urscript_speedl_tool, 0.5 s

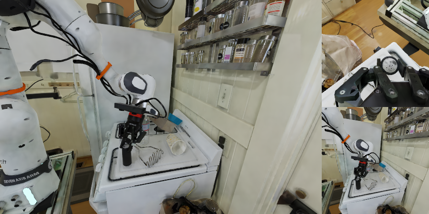R -136 348 454, -24 82 -52, -91 0 42, 38. Camera 507, 2 32 95, 100 -5 0

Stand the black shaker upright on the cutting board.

speedl(in_tool([-0.002, -0.001, -0.001, -0.01, 0.01, 0.00]), a=5)
rq_move(66)
